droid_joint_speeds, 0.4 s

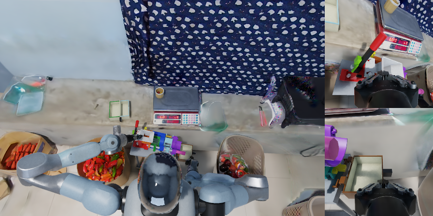R joints -30 37 -63 113 75 16 66, 371 -211 -101, 70 -8 -71, -12 -99 0, 3. L joints -58 -16 110 -128 -134 9 -23, 422 147 134, 48 -47 -74, -8 -86 50, 3. Camera -88 -12 1334, 52 2 -85, 4 -100 0

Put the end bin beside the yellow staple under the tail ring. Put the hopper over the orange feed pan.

[0.00, 0.00, 0.00, 0.00, 0.00, 0.00, 0.00, 1.00, -0.01, 0.03, 0.01, 0.00, 0.01, 0.05, 0.02, 1.00]
